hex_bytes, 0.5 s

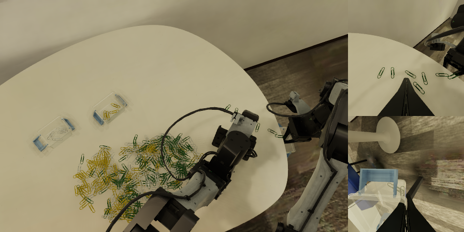R 330 1167 395, -48 86 -15, 85 50 15, 2. L 184 1053 398, 40 45 80, 90 0 -45, 0. Camera 1100, 0 93 37, 100 0 0

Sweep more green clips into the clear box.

800800800800800800FFF590830930804800800FFF
